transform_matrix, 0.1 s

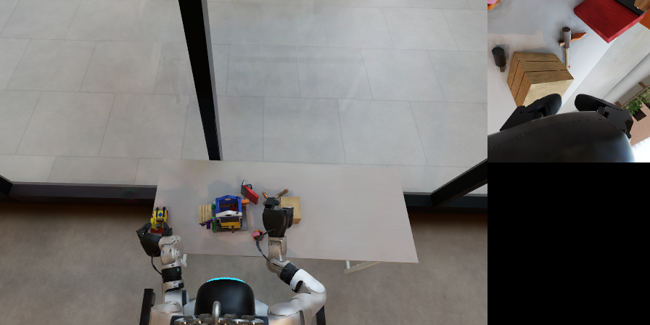R 359 -171 119, 68 -32 -66, 72 46 52, 17, tips -20 76 127, -20 98 122, -51 43 53. L 309 271 55, 87 8 -49, -8 100 0, 40, tips 20 55 128, 17 98 126, 47 33 51. Camera 31 -30 1110, 45 -1 -89, 0 -100 2
right matrix: -0.132 0.721 0.681 0.359 0.830 0.456 -0.322 -0.171 -0.543 0.522 -0.658 0.119; gripper: 0.017; thumb: -0.020 0.076 0.127; index: -0.020 0.098 0.122; middle: -0.051 0.043 0.053
left matrix: -0.492 -0.084 0.867 0.309 -0.037 0.996 0.075 0.271 -0.870 0.005 -0.493 0.055; gripper: 0.040; thumb: 0.020 0.055 0.128; index: 0.017 0.098 0.126; middle: 0.047 0.033 0.051

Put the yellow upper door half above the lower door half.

right matrix: -0.132 0.722 0.679 0.359 0.830 0.455 -0.322 -0.171 -0.542 0.521 -0.660 0.119; gripper: 0.023; index: -0.019 0.098 0.122
left matrix: -0.501 -0.077 0.862 0.311 -0.041 0.997 0.065 0.267 -0.864 -0.002 -0.503 0.051; gripper: 0.046; thumb: 0.020 0.056 0.128; index: 0.017 0.097 0.125
